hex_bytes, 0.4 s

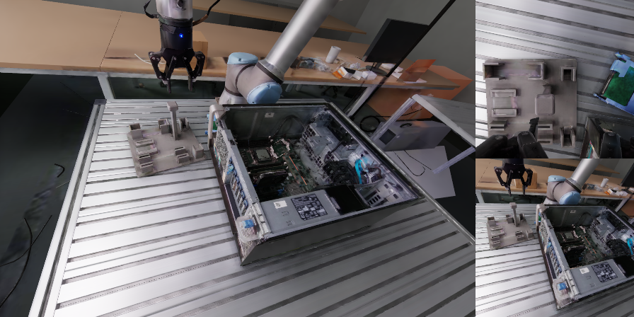R -119 293 518, 0 100 0, 88 0 48, 57. Camera 496, 13 73 67, 98 -18 0

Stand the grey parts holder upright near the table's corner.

81B7668308008008005E8
